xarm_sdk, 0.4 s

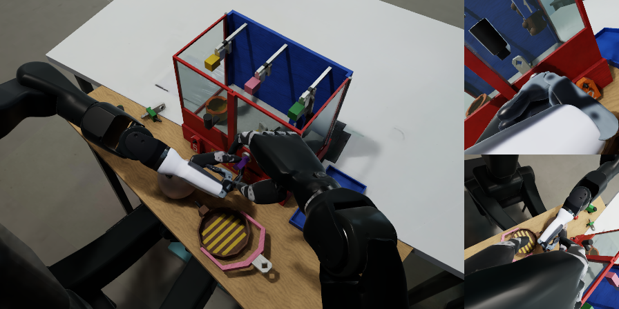R 382 -143 309, -34 54 -77, 52 79 33, 46, tips -22 100 166, -25 165 181, -27 98 112, -47 103 114, -63 103 107. L 491 -58 104, 96 -8 -27, -22 -81 -54, 12, tips 47 116 156, 49 153 161, 42 111 102, 62 113 95, 78 117 89. Camera 156 -340 821, 40 37 -84, 68 -74 0
right.set_servo_cartesian([381.8, -143.1, 309.2, 157.0, -33.3, 159.8])
right.set_gripper_position(545)
right.move_thumb(-22.1, 100.4, 165.7)
right.move_index(-24.7, 164.7, 181.1)
right.move_middle(-27.0, 97.7, 112.0)
right.move_ring(-46.5, 102.7, 113.6)
right.move_little(-63.4, 102.8, 107.2)
left.set_servo_cartesian([490.8, -58.0, 103.6, -116.3, -53.0, -73.2])
left.set_gripper_position(137)
left.move_thumb(47.1, 115.6, 156.4)
left.move_index(48.8, 153.1, 160.6)
left.move_middle(41.9, 110.8, 102.4)
left.move_ring(61.7, 113.0, 95.2)
left.move_little(77.5, 117.3, 89.1)

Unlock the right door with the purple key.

right.set_servo_cartesian([381.8, -143.0, 309.0, 156.9, -33.4, 159.8])
right.set_gripper_position(597)
right.move_thumb(-22.1, 100.6, 165.7)
right.move_index(-24.7, 163.9, 181.2)
right.move_little(-63.4, 102.8, 107.1)
left.set_servo_cartesian([493.4, -58.6, 110.1, -104.8, -37.2, -88.3])
left.set_gripper_position(0)
left.move_thumb(47.2, 114.8, 156.6)
left.move_index(48.7, 152.7, 160.5)
